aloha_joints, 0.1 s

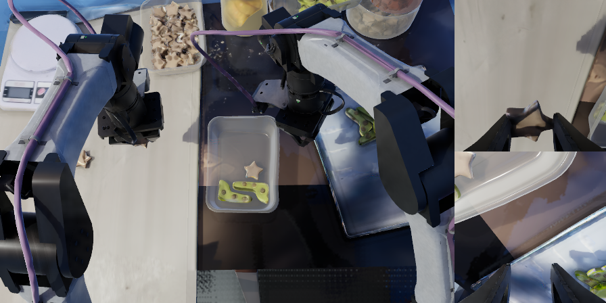R joints 19 123 98 -73 -1 -34, 352 -125 88, -15 -4 -99, 80 -59 -10, 30. L joints -13 118 97 -69 0 -12, 383 160 116, 0 -1 -100, -2 -100 1, 31. Camera -1 8 860, 41 1 -91, -14 -99 -8
[-0.228, 2.066, 1.691, -1.199, 0.005, -0.213, 0.34, 0.340, 2.150, 1.707, -1.282, -0.010, -0.601, 0.34]

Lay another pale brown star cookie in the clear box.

[-0.309, 2.138, 1.777, -1.225, 0.000, -0.290, 0.32, 0.253, 2.160, 1.776, -1.320, -0.005, -0.659, 0.34]
